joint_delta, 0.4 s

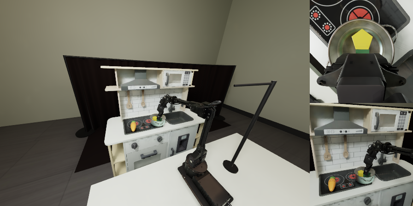R joints 4 1 8 9 70 -43, 326 46 58, 19 17 -97, 71 -71 1, 39. Camera -194 343 405, 84 -41 -37, -42 -91 4

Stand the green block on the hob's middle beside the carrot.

R510529520484474505488
